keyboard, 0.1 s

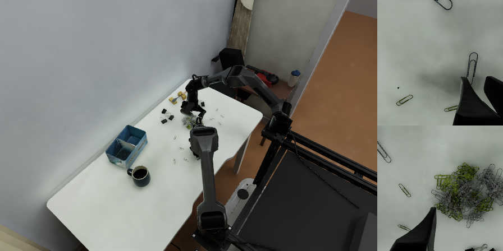R 30 1051 946, 3 100 -3, -82 4 57, 97. L 49 1096 697, 0 100 0, 53 0 -85, 25. Camera 1120, 0 77 64, 100 0 0

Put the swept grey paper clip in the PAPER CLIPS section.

L> d1 f6 w2
